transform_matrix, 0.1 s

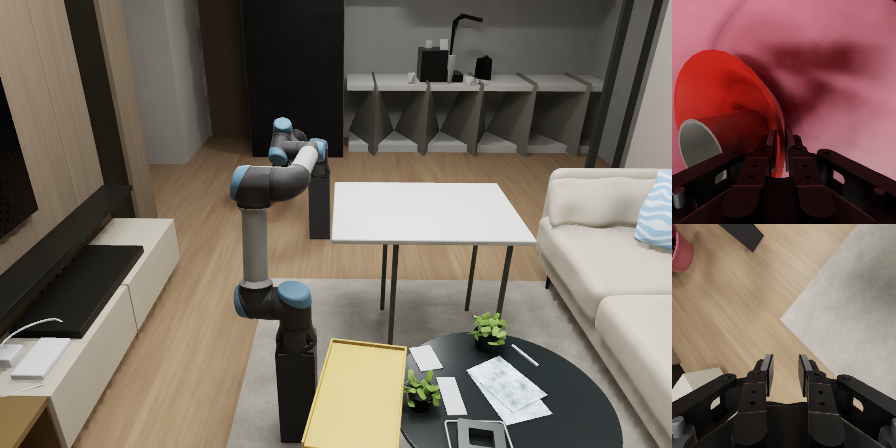R -106 -160 -199, -8 48 -87, 62 -66 -42, 24. L -489 1474 -1000, -48 -17 -86, 82 26 -51, 8. Camera 172 -2320 619, -2 89 -45, 100 2 0
right matrix: 0.779 0.623 -0.080 -0.106 0.577 -0.660 0.482 -0.160 0.247 -0.421 -0.873 -0.199; gripper: 0.024
left matrix: -0.310 0.818 -0.485 -0.489 0.950 0.258 -0.173 1.474 -0.016 -0.514 -0.857 -1.000; gripper: 0.008

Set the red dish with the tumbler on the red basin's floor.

right matrix: 0.777 0.624 -0.080 -0.106 0.578 -0.659 0.481 -0.160 0.248 -0.420 -0.873 -0.199
left matrix: -0.304 0.820 -0.485 -0.489 0.952 0.249 -0.176 1.474 -0.023 -0.516 -0.856 -1.003; gripper: 0.026
